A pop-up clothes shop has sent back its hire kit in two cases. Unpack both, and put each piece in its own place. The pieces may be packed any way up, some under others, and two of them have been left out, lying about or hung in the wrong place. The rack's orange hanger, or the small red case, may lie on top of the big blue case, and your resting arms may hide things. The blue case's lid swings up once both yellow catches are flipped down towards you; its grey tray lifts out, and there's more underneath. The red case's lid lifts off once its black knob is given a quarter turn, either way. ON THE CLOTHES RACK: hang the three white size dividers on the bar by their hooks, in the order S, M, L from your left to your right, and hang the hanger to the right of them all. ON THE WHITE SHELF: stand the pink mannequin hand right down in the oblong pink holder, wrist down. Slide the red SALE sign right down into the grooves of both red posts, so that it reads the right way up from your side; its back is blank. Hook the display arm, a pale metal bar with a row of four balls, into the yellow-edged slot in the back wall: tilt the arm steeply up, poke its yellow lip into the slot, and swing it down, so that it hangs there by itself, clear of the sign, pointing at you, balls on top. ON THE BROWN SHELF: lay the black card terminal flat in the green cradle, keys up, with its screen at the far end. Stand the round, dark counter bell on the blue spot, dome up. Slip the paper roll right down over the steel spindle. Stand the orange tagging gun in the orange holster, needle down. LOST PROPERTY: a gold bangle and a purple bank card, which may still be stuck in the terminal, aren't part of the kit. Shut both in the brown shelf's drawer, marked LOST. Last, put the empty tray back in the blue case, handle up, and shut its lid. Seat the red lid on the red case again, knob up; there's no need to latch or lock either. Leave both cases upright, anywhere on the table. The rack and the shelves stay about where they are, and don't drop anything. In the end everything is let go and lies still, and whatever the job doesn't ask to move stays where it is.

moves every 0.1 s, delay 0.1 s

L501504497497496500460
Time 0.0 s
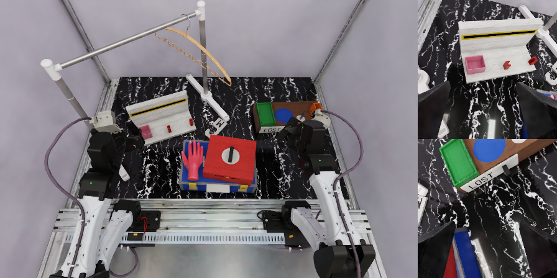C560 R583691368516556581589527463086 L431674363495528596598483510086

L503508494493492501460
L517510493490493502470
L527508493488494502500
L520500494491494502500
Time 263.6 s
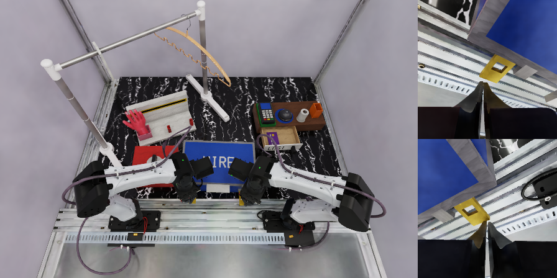C560 R539720311505600499585496447000 L485719313497600502588502547000

R508449507506494499500 L499458502503504502500
R517461516511489497500 L498475502505509506500
R523469526515484496500 L499487503508513509500
R530473533518482495500 L500496504510519512500
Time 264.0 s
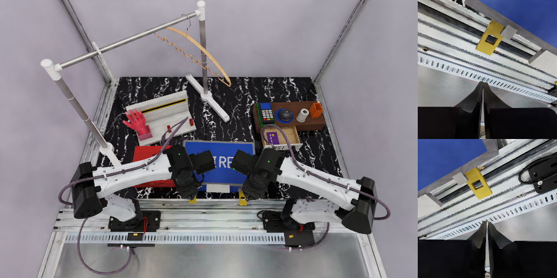C560 R540708313502600506588501452000 L487709312498600505591499542000

R533472538521481495500 L500501506512522515500
R525477529517484496500 L498501508510517512500
R524477529517484496500 L499499508510517512500
R524476530517485496500 L499498508511519512500
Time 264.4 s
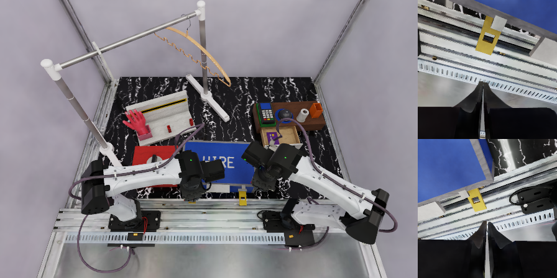C560 R547703321501598521593506464000 L488711312490599513596506526000

R524475532517486496500 L503498507512522514532
R522474532518487497500 L504500506513524515532
R516478525515489497500 L503500508514524515527
R511481522512492498500 L502499509514525515500
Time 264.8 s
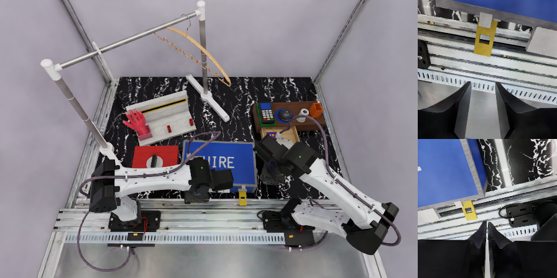C560 R555698327501595531596508473000 L490712310484596524599514507032

R505485518510495499500 L503498510515525515500
R502487515508498500500 L504497510515525515500
R500488513507498500500 L505497510515525515500
R499488513507499500500 L505497510515525515500
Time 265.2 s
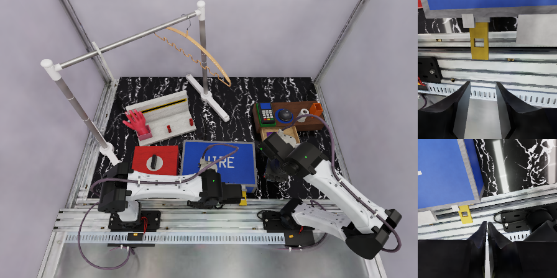C560 R556697328501594533597507476000 L492714309482591538596525486032

R499488513507499500500 L506496510515525515500
R499488513507499501500 L506496510515525515500
R499490511506500501500 L507496510515526515500
R500494508504500500500 L508495510516526515500
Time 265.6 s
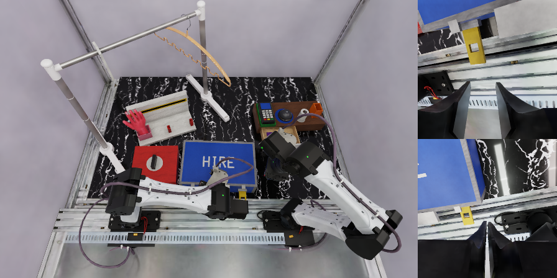C560 R556695330500593537597509477000 L494715308482584551587538468032

R500498504 L509495510516526515500
L511495510516526514500
L512495509516525514500
L514495509516525513500
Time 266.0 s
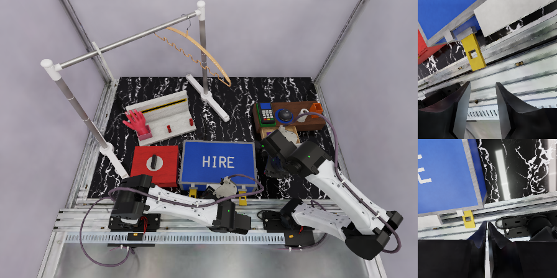C560 R556694331500592539597509477000 L495716308485577563572552453032

L516496508516526513500
L517497508516526512500
L517497507516526512500
L516499507517526513500
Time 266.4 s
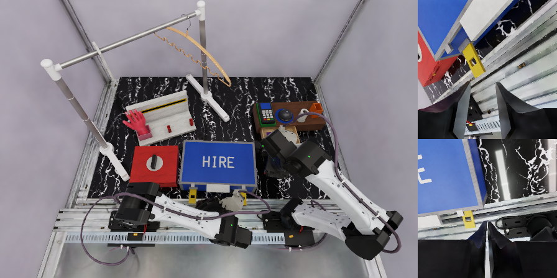C560 R556694331500592539597509477000 L498717307494569572554563444032

L515500507517526514500
L514501507517526514500
L515500506517526514500
L516500505517526513500
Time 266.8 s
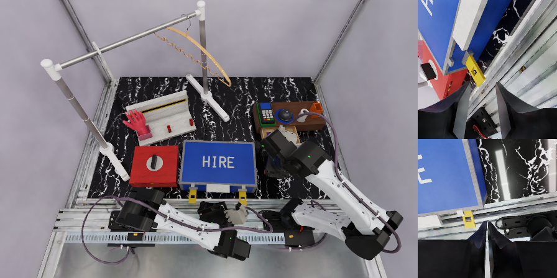C560 R556694331500592539597509477000 L500719306505562579533573441032

L518500504517527513500
L519500504518526512500
L519499503518526512500
L519498502517526511500
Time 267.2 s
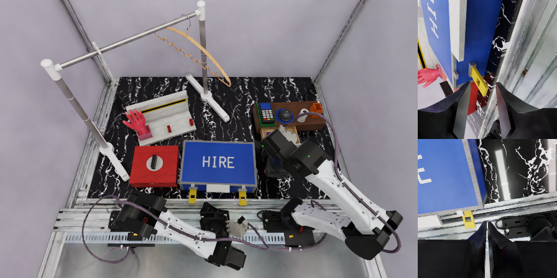C560 R556694331500592539597509477000 L503721306517555582509582443032

L519497501516524510500
L519495500515522508500
L519491506512518504500
L516489512510514501500
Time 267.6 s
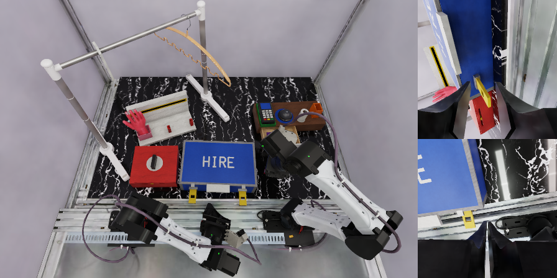C560 R556694331500592539597509477000 L505724305529550582487586451032

L514486513508510499500
L512485513507505497500
L509486513507502497500
L503488515507500498500
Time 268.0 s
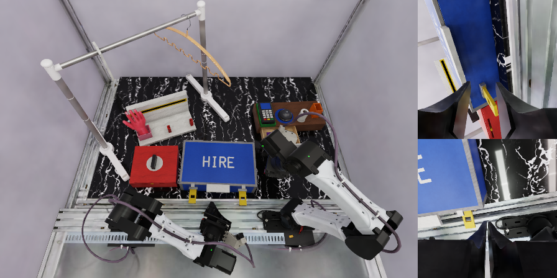C560 R556694331500592539597509477000 L507724307535549580482587454032

L500489515507499499500
L499488515506499498500
L500487514506498498500
L501487512506499497500
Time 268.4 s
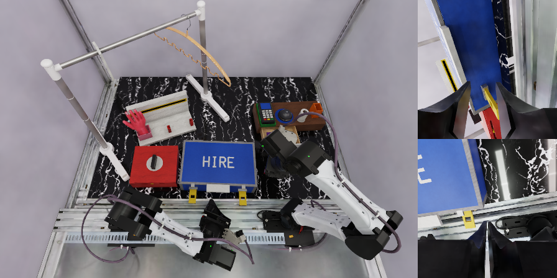C560 R556694331500592539597509477000 L505724310533549580480587455032

L503487509506499497500
L503488508506499497500
L503488507506499497500
L503488507505499497500
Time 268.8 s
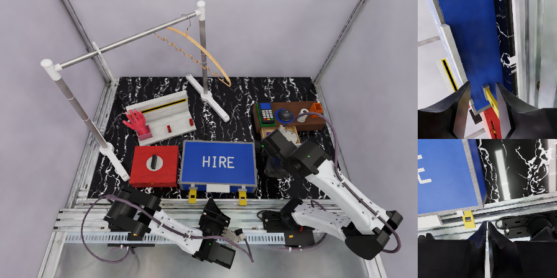C560 R556694331500592539597509477000 L505724310533549581480587455032

L503488507505499497500
L502489506505499497500
L502492504504499498500
L502495502
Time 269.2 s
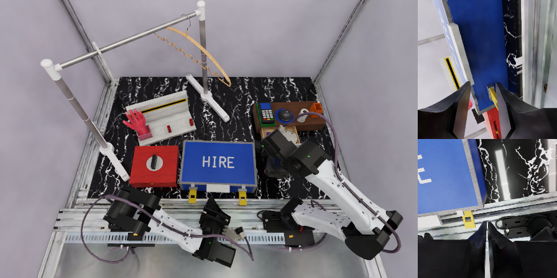C560 R556694331500592539597509477000 L506721312534545583482589459032

L501498501
L501499500
hold
hold
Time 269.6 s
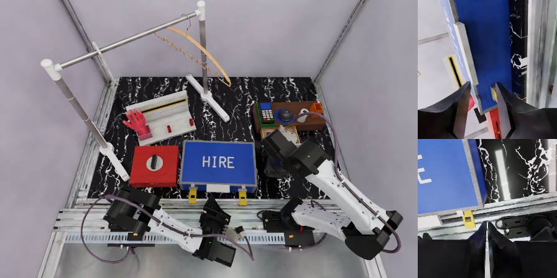C560 R556694331500592539597509477000 L506721312534543584483590460032

hold
L502500499
L502500499
L502501499
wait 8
L502501504499501500500
L505500509499502499500
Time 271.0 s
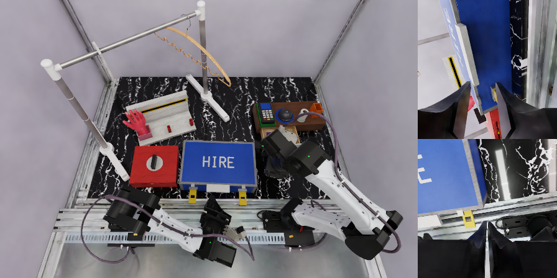C560 R556694331500592539597509477000 L506720312534543583483590460032

L504500512
L500500513
L498500511
L498500510
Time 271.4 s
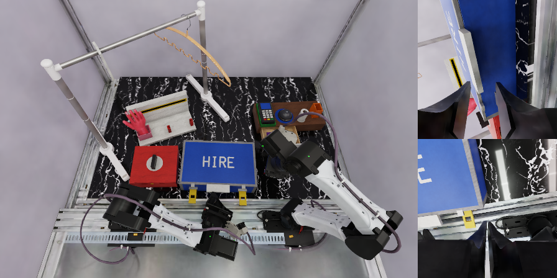C560 R556694331500592539597509477000 L508720316534543584483590461032

L498501510
L497502510
L497502510
L497501510497502500500
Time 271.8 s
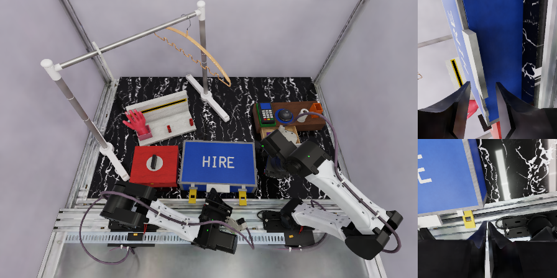C560 R556694331500592539597509477000 L507720320534543584483590461032

L498492508494505500500
L498483506491508500500
L499467505487513497500
L501455505484517495500
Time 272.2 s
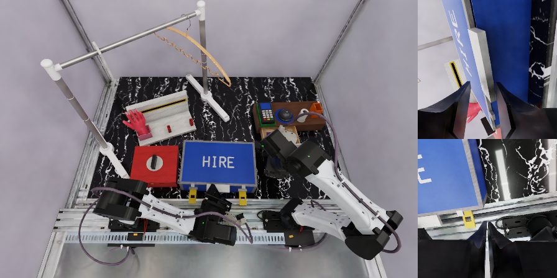C560 R556694331500592539597509477000 L507716322538549578481587454033

L502445511484518491500
L502441516484518489500
L503444521484517488500
L504445526485515488500
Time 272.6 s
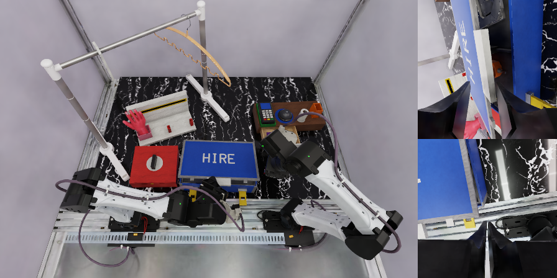C560 R556694331500592539597509477000 L508700325556558559484578439033

L506447531485513486500
L507448531485513484500
L509452530484513482500
L511453529483513480500
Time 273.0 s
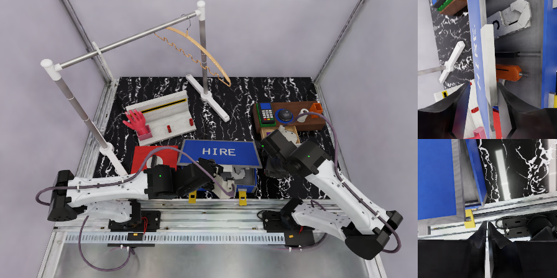C560 R556694331500592539597509477000 L507686336567559545490567426033

L512454530482511478500
L513457531482510477500
L515462531482508477500
L515465531482506477500
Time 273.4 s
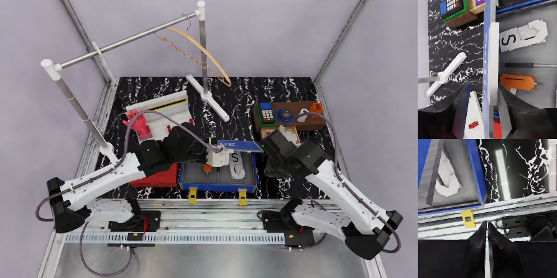C560 R556694331500592539597509477000 L508675349578553532499553415033

L515472521486505481500
L514473524487503481500
L514473528487501480500
L513473527490500481500
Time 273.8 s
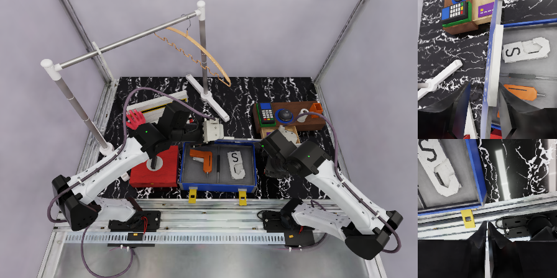C560 R556694331500592539597509477000 L509671357584548524506536407033

L513472533490498480500
L513473536489497480500
L512475531492498482500
L512476536491496482500
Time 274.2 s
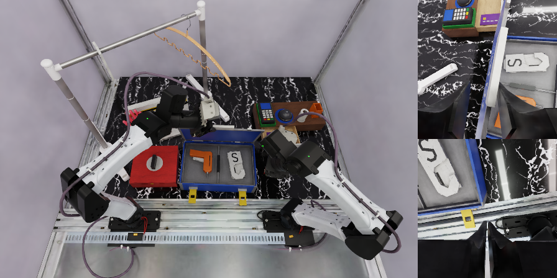C560 R556694331500592539597509477000 L509669368588542524517520403033

L512478537490495482500
L511479539489494482500
L511480540491493482500
L510482534492494484500
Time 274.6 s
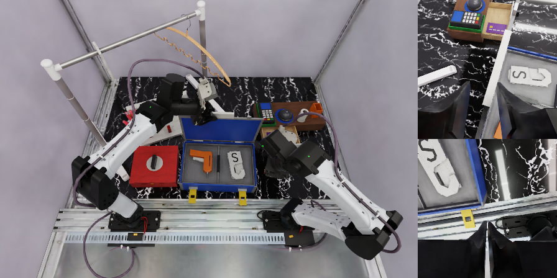C560 R556694331500592539597509477000 L510668378589536526527503404033

L510483529493495486500
L509483523496497488500
L509484519498498489500
L508484515500499490500
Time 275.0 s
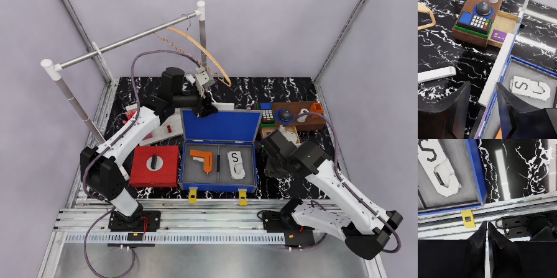C560 R556694331500592539597509477000 L511669386589534529534490407033

L508484515501499490500
L508484515501499491500
L507484513502500492500
L507485513503500493500
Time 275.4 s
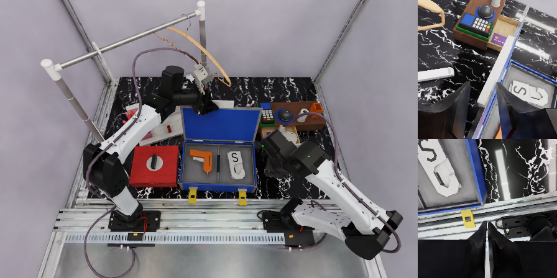C560 R556694331500592539597509477000 L511669388590533530537485408033

L506486513504500493500
L505487512504500494500
L505487511505501494500
L505486508505501495500
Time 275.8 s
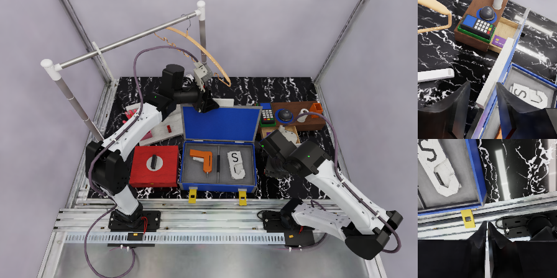C560 R556694331500592539597509477000 L511669390590532531538482409033

L505486507505501495500
L505486506505501495500
L504486506505501495500
L504487505505501496500
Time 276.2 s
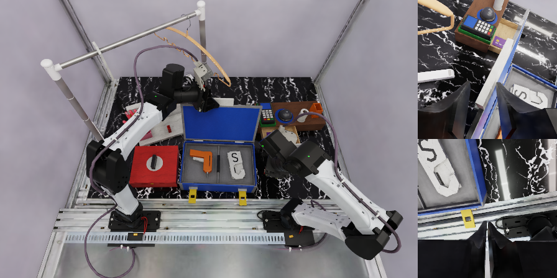C560 R556694331500592539597509477000 L512669391590531531538482409033

L503487504505501496500
L503489503505501497500
L501494501503501498500
hold
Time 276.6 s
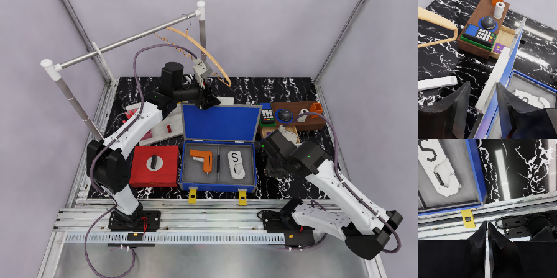C560 R556694331500592539597509477000 L513665393591526532537485408033

L500501498
L499503498
L499504497
L499503498
L499503497
L499503498
L499503498
L500503498
L500503498
L500503498
L500503498
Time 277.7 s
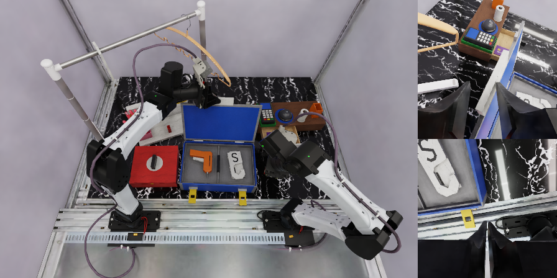C560 R556694331500592539597509477000 L513665393591525532536485408033

L500502498
L500502498
hold
hold
